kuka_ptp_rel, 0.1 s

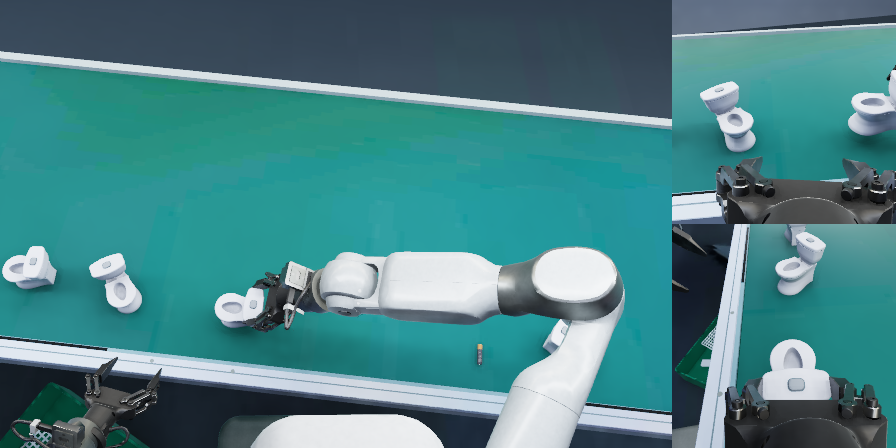R joints 36 60 -90 107 86 -23 -3, 414 125 118, 11 63 -77, 99 -17 0, 70. L joints 116 -70 -71 -137 -23 34 31, 294 330 130, 78 -21 -59, -25 -97 0, 89. Camera 62 -19 1262, 42 -3 -91, -2 -100 2

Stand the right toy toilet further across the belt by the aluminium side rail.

R: PTP_REL {A1 0.10, A2 -0.03, A3 -0.04, A4 -0.27, A5 0.07, A6 0.02, A7 0.00}
R: GRIP(28.6)
